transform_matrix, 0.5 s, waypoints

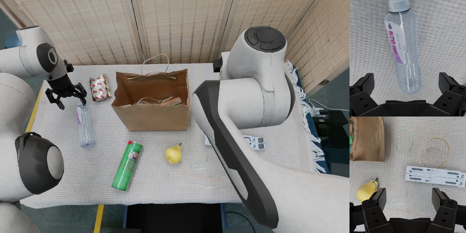R 526 -158 332, 10 0 -100, 8 -100 0, 61. L 599 445 147, -39 -11 -91, 26 -96 0, 85. Camera 233 -19 903, 40 2 -91, 5 -100 0
right matrix: 0.992 0.076 0.099 0.526 0.076 -0.997 0.003 -0.158 0.099 0.005 -0.995 0.332; gripper: 0.061
left matrix: 0.882 0.264 -0.389 0.599 0.241 -0.965 -0.107 0.445 -0.404 0.000 -0.915 0.147; gripper: 0.085

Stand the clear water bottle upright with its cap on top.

right matrix: 0.992 0.071 0.100 0.527 0.071 -0.997 0.003 -0.157 0.100 0.004 -0.995 0.332
left matrix: 0.862 0.312 -0.399 0.599 0.286 -0.950 -0.125 0.454 -0.418 -0.006 -0.909 0.135
